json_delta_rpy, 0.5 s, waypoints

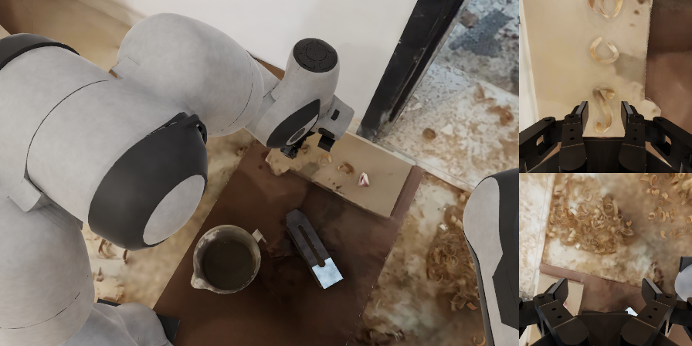R 295 -339 260, 0 0 -100, -100 0 0, 85. L 475 -3 45, 0 0 -100, -97 26 0, 39. Camera 59 -19 946, 34 8 -94, 24 -97 0

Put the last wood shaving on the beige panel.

{"right": {"position": {"x": -0.1, "y": -0.2, "z": -0.1}}, "left": {"position": {"x": -17.1, "y": 24.1, "z": 75.3}, "rotation": {"roll": -0.2, "pitch": 0.2, "yaw": 2.8}, "grip": 0.45}}
